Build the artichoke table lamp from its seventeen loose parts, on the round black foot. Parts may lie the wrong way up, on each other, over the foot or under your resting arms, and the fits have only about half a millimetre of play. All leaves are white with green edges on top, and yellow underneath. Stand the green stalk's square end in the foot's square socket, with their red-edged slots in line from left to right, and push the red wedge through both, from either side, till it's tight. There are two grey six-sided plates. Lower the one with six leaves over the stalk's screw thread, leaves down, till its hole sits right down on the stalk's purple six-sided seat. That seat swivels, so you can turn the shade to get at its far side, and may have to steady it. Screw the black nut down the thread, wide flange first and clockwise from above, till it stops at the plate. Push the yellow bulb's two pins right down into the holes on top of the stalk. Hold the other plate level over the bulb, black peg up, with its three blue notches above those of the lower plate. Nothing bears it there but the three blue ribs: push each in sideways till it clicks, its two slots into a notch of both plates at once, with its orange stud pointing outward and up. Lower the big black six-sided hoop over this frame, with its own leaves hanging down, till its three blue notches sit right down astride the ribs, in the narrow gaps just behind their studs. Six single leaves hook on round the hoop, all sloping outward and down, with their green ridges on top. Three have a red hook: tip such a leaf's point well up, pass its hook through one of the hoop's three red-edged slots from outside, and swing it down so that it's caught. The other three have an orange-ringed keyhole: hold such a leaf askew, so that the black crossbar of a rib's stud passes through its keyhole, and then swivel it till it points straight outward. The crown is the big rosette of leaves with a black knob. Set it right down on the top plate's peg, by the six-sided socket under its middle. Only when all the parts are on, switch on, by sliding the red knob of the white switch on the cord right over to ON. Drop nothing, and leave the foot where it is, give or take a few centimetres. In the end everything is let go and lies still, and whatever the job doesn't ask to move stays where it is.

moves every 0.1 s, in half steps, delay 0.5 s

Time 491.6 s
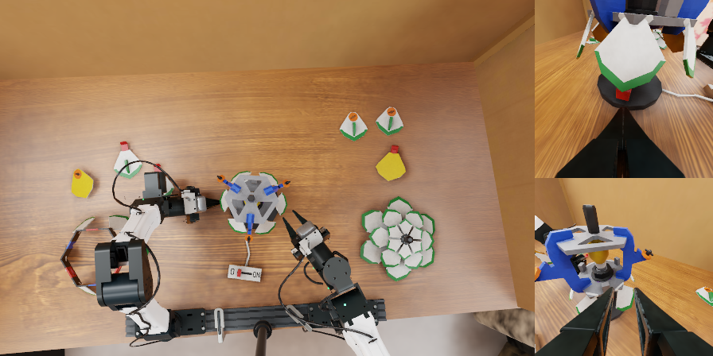C583 R519733255444526579581498558026 L469770265594533512514495401000

L490502516
L490502516
L490504516
L492502512
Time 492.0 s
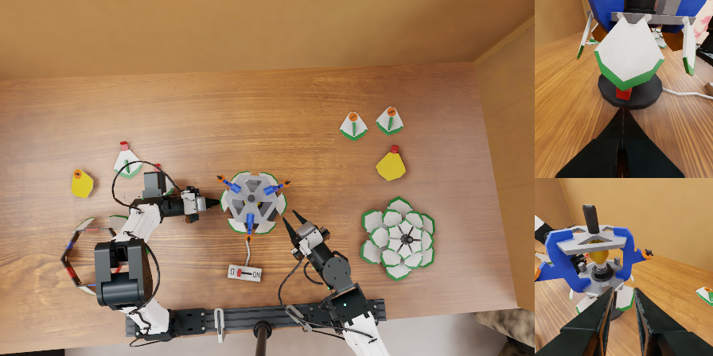C583 R519733255444526579581498558026 L469771265594533512513497401000

L495502509
L495502507
L496502505
L496502505
L496500505
L496500505
